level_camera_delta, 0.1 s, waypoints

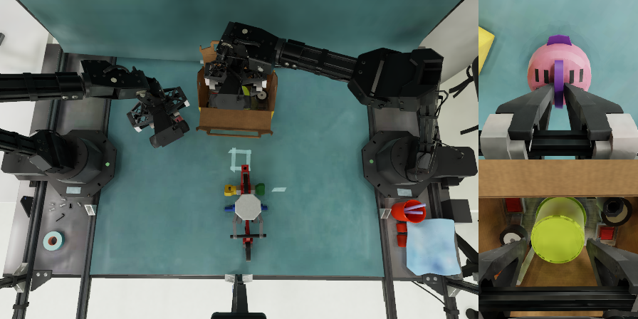R -3 653 335, 5 100 -4, -100 5 8, 65. L -206 697 268, 1 100 0, -87 1 -49, 9. Camera 784, 0 98 21, 100 0 0

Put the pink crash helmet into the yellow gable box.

R498430500501500501501 L518445499497510500491
